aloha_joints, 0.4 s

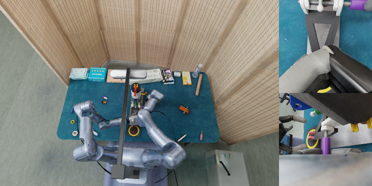R joints 125 -115 78 65 103 60 -197, 409 -72 115, -53 55 -64, 74 -5 -67, 16, tips -8 105 112, -23 117 144, -29 85 92, -45 83 82, -60 78 70. L joints -76 -89 14 -103 73 58 72, 310 0 103, 41 2 -91, 0 -100 -2, 70, tips 0 81 130, 14 139 146, 19 65 66, 34 65 59, 50 71 53. Camera -83 -48 1322, 46 2 -89, 5 -100 0
[-1.332, -1.552, 0.247, -1.792, 1.267, 1.007, 1.255, 0.73, 0.000, 0.081, 0.130, 0.014, 0.139, 0.146, 0.019, 0.065, 0.066, 0.034, 0.065, 0.059, 0.050, 0.071, 0.053, 2.180, -2.005, 1.364, 1.136, 1.794, 1.049, -3.431, 0.17, -0.008, 0.105, 0.112, -0.023, 0.117, 0.144, -0.029, 0.085, 0.092, -0.045, 0.083, 0.082, -0.060, 0.078, 0.070]

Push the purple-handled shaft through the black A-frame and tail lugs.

[-1.332, -1.552, 0.247, -1.792, 1.267, 1.007, 1.255, 0.79, 0.000, 0.082, 0.129, 0.014, 0.139, 0.146, 0.019, 0.065, 0.066, 0.034, 0.065, 0.059, 0.050, 0.071, 0.053, 1.917, -1.904, 1.269, 0.589, 1.564, 1.224, -3.089, 0.00, -0.008, 0.105, 0.112, -0.023, 0.116, 0.143, -0.029, 0.085, 0.092, -0.045, 0.083, 0.082, -0.060, 0.078, 0.070]
